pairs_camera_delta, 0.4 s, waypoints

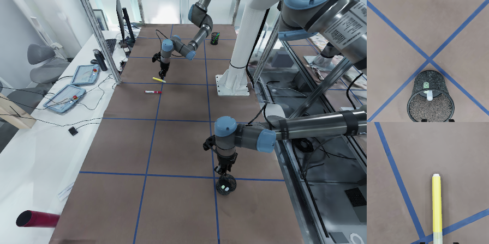R -174 -392 1335, -20 49 85, 43 -74 52, 36. L 205 236 738, 20 73 66, 75 -54 38, 28. Camera 923, 0 -58 -82

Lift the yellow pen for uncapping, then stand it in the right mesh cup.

R: position x=-33 y=+6 z=+38 rotation rx=+7.0 ry=-12.5 rz=+8.7 grip=-1 | L: position x=-9 y=-43 z=+31 rotation rx=+3.7 ry=-1.6 rz=+2.1 grip=+6
